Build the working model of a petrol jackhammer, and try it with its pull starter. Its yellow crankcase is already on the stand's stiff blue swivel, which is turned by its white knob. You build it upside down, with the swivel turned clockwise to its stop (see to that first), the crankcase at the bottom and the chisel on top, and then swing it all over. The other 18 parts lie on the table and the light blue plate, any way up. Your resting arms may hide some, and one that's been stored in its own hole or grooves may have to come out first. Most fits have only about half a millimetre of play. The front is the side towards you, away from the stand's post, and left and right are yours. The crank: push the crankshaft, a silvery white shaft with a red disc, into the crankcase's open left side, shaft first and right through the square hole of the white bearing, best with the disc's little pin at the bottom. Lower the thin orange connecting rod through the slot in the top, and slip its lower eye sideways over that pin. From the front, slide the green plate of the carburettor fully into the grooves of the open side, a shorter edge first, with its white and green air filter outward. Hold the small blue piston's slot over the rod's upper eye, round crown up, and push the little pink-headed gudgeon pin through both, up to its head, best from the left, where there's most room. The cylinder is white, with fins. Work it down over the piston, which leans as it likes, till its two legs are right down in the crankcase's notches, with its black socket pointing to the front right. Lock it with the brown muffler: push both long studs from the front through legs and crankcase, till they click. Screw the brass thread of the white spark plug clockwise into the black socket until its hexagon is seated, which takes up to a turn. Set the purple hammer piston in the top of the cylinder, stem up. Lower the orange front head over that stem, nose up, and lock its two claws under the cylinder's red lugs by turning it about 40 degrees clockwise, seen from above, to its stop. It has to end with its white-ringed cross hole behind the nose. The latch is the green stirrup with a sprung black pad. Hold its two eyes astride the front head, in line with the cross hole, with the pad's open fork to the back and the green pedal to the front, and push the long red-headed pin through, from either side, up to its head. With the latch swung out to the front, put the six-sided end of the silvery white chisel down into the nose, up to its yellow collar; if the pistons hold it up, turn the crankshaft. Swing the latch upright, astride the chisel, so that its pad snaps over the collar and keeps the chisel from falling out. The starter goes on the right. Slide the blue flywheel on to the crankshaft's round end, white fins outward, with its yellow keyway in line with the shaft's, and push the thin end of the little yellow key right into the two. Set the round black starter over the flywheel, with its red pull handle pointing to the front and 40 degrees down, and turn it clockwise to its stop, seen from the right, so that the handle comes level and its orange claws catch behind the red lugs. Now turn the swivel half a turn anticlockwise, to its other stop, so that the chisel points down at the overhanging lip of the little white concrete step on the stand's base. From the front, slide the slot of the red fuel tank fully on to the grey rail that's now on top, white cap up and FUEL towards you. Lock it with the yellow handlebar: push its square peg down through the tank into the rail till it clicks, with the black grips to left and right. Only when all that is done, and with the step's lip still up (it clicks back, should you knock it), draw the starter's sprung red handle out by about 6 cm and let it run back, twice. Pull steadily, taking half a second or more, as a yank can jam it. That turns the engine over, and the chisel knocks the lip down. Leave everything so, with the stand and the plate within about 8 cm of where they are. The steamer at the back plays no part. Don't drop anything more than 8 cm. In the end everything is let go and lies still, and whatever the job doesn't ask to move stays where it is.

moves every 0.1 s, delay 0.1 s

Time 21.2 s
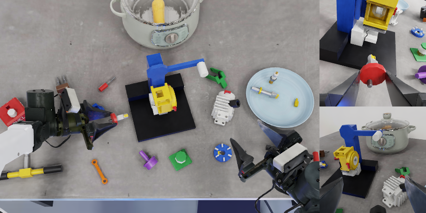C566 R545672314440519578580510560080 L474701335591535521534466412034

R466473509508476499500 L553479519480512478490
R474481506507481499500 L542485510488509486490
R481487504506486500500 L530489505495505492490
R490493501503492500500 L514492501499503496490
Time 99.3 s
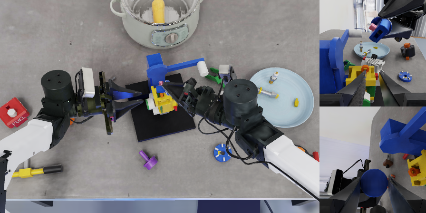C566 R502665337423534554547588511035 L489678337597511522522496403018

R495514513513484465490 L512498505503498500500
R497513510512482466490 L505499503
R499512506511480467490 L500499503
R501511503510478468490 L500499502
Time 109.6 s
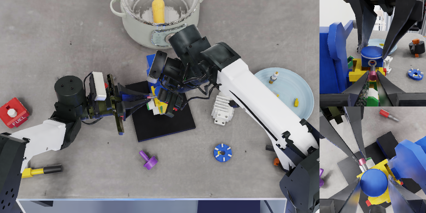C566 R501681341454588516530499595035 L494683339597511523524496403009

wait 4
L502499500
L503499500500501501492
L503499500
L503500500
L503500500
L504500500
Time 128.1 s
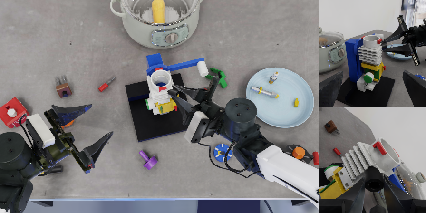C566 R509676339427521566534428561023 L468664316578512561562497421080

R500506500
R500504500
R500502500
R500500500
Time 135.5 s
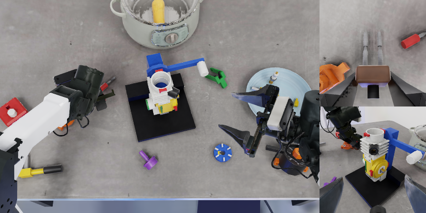C566 R538668323415532542544500590079 L448711345485590541593498537038

R509493505500489503500 L515498476500498502490
R511489507500488504500 L519498471
R507493502499491503500 L513497480
R507491503500494505500 L510497479501498502490
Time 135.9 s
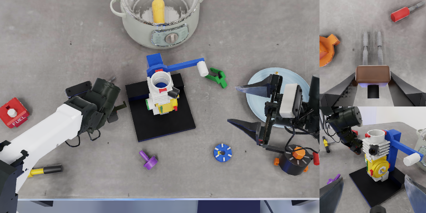C566 R541666326410530531533502594079 L456711336485591540593499537038

R509488506501495507500 L512497474502498503490
R512485509502495509500 L515497467502499503490
R507489504501496507500 L509497479502499502490
R505493502501497505500 L508495480503498503490
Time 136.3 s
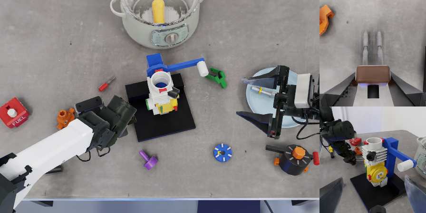C566 R546662329406522526528503596079 L463711325484591539593500537038

R504493503501498504500 L512493476504499503490
R505493504501499505500 L516492469505500503490
R503494502501499504500 L508494481504499503490
R501496501 L513489490506499503490
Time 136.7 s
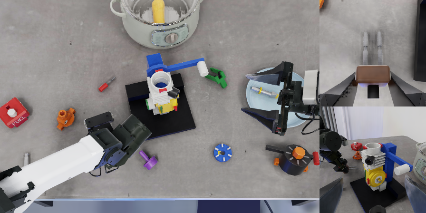C566 R547660330405518525526503596079 L469710315484589542594500535038

L522483495508500503490
L530479495509502503490
L516486497506500503490
L515486501506500503490
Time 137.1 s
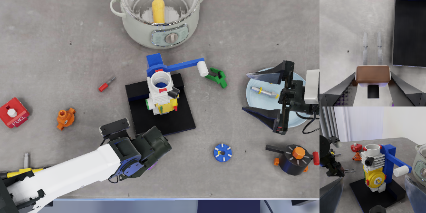C566 R547660330405517525526502597079 L478706313484586548594499533038

L521483504507501503490
L531479506509502502490
L518484505507501502490
L517485502507501503490
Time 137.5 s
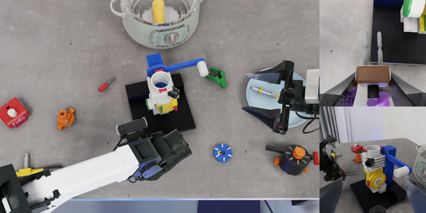C566 R547659330405517525526503597079 L489700314486583554595496531038

L523482501508501503490
L531480500509502501490
L518485501507501502490
L514487501507501502490
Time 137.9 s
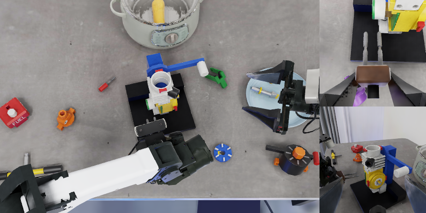C566 R547659330405517525526503597079 L500695314487579560596494528038

L514487501507501502490
L517486501507501501490
L513487501506501501490
L509489501505500502490
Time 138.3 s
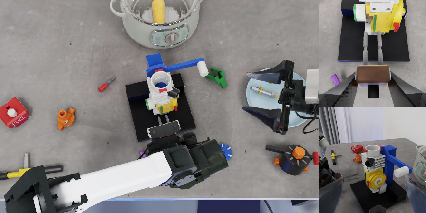C566 R547659330405517525526503597079 L507692314489576564596492525038

L505491501505500502490
L500493505504500502490
L497495509504500502490
L496495511503500502490
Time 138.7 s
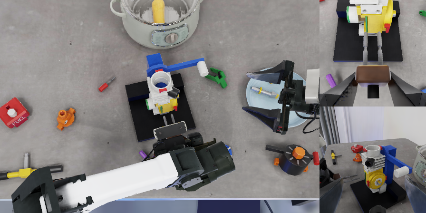C566 R547659330405517525526503597079 L508691314489575565597492525038

L496495512503500502490
L497495511503500502490
L498495509503500501490
L498496506503500501490
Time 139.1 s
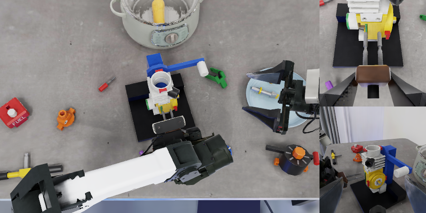C566 R547659330405517525526503597079 L508691317489575566597492525038

L498496504503499502490
L497496502502499502490
L497496502502499502490
L497496502502500502490
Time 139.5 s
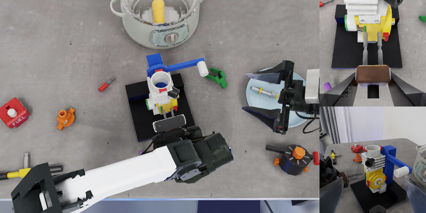C566 R547659330405517525526503597079 L508691318489574566597493525038

L498497502
L499498501
hold
hold
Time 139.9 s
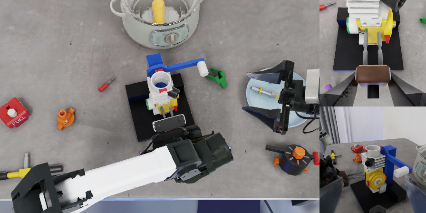C566 R547659330405517525526503597079 L507690318488573567597493525038

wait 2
L499499503502500502490
L497500506504499504490
L498500506504499504490
L498502503502500503490
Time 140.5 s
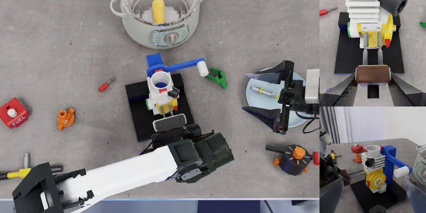C566 R547659330405517525526503597079 L507690320485570569597496525038

hold
hold
hold
hold
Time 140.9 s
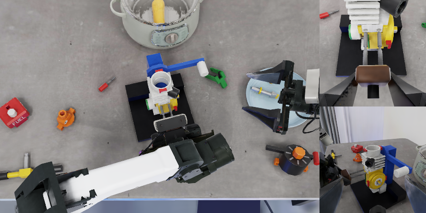C566 R547659330405517525526503597079 L506690320484570570597497525038

L500501501
L500501502
L499501503
L499500504
L499500504
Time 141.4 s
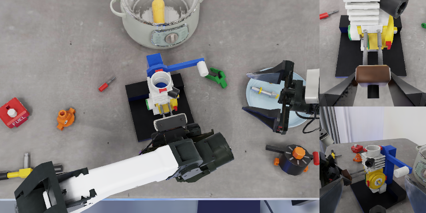C566 R547659330405517525526503597079 L506690321484570570597497525038

L499500504
L499500505
L499500507
L499500508
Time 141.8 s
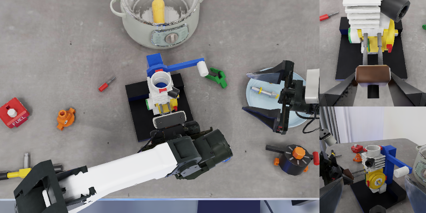C566 R547659330405517525526503597079 L506690322484570570597497525038

L499500509
L499500509
L499500508
L499500508
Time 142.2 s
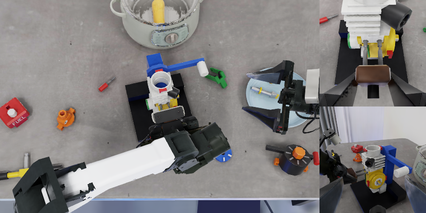C566 R547659330405517525526503597079 L505690325484570570597497525038

L498500508
L498500509
L499500507
L500500506
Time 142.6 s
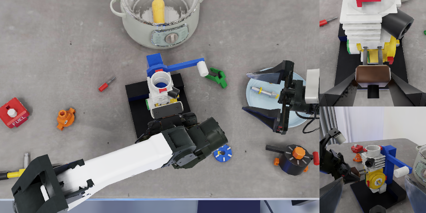C566 R547659330405517525526503597079 L504690327484570570597497525038

L500500507
L500500509
L500500510
L500500510
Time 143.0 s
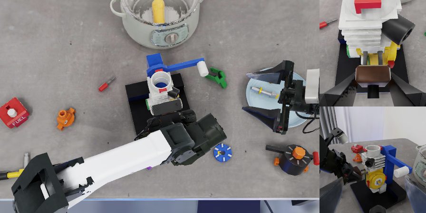C566 R547659330405517525526503597079 L504690329484570570597498524038

L501500509
L501500509
L500500509
L500500509
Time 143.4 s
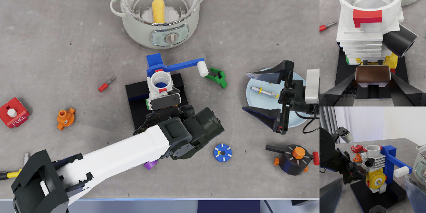C566 R547659330405517525526503597079 L503690332484570570597498524038

L501500507
L502500504
L502500502
L502500502
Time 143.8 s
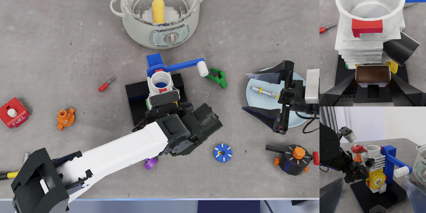C566 R547659330405517525526503597079 L503690334484570570597498524038

L501500502
L502500502
L502500502
L502500502
L502500501
L494492511506496500490
L486484520512492501490
L487484520511492501490
L487484519511493501490
L487485519511493502490
L487485519511493502490
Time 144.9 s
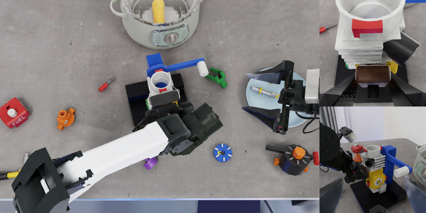C566 R547659330405517525526503597079 L503690334484570570597497525038

L487485519511493501490
L487485519511493501490
L488485519511493502490
L487485519511493502490
L490488514509494501514
L492490511507496501512
L494493508505497501510
L493496504503498502500
L494497502502498502500
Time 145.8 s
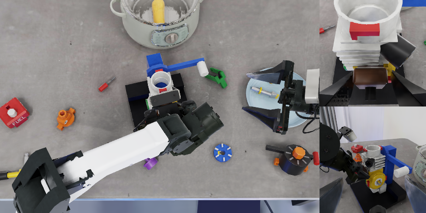C566 R547659330405517525526503597079 L504689334485569571597496525048

L495499500501499502500
L496500498500500502500
L497502496499500501500
L497502496
L497501497
L498500498
L499500497
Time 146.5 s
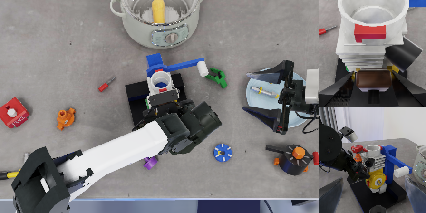C566 R547659330405517525526503597079 L502690335484569571596496526048

L498500497
L498501497
L498500497
L499500497
L500501498
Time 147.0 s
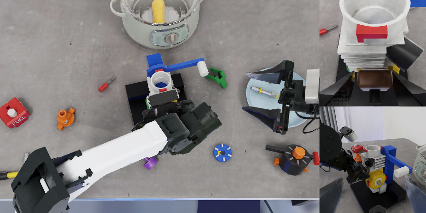C566 R547659330405517525526503597079 L502690335483569571596497526048

hold
hold
hold
R505509514500501491460 L501494492
R510517529501502482460 L503487486
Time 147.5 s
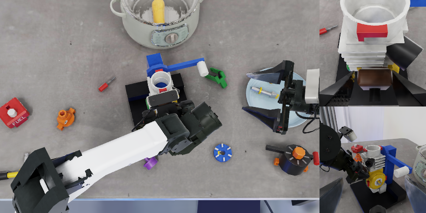C566 R547659331405518525526503597073 L502689334483569571596496526048

R517529539502501471469 L502479476498501500500
R521535542503499466489 L500475471498501500500
R527540541502496463500 L487484484492505494500
R530541538501494463500 L475496500487509488500
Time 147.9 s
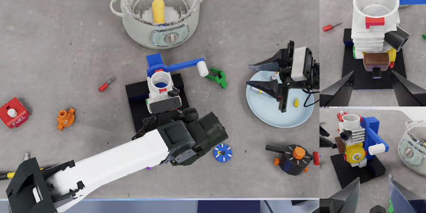C566 R553668347416547526524489596036 L503683325486572568597497523048

R534542532500491462500 L473497513488514483532
R537542528499489462500 L479494514492518481532
R540540522497486462500 L483486510500525478519
R541538518495484462500 L481479509507529476500
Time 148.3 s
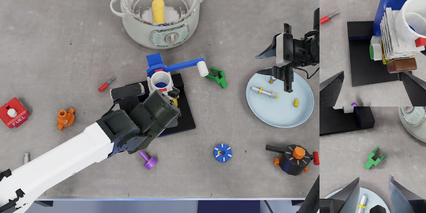C566 R565682361444580520506480598036 L490682327510581558597480511078

R542534512493482464500 L482470506517530478500
R542532509492482465500 L484467503524530481500
R539526504491483469500 L484468498530529485500
R534521502491484473500 L483469494534527488500
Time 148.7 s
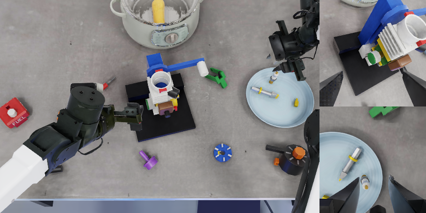C566 R580693368482598508478488597036 L479675328548563561587458475079

R520512498493490484500 L483472489538525492500
R509507495496495493500 L484474484540523495500
R503503496498498498500 L485478481539519499500
R502502498 L487480479537516501500
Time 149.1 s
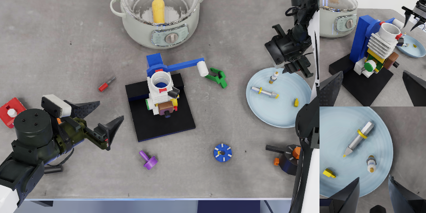C566 R586697369499600501466499594036 L471669323569533564572470438079

R502501499 L492484483529512502500
L495487486523509502500
L498490493514505501500
L501492496508504500500
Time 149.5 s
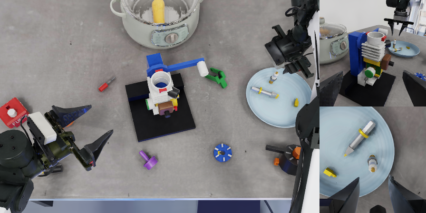C566 R586697368500600501465499594036 L467666317576516563565493424079

L501492499505502500500
L501494499504502500500
L501495499503501500500
L501494499503501499500
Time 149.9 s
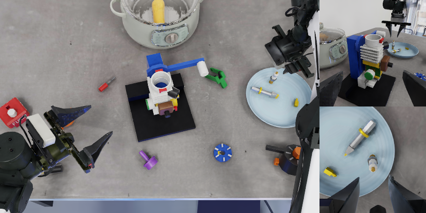C566 R586697368500600500465500594036 L467666317577514562563496423079

L501495500
L501497500
hold
hold
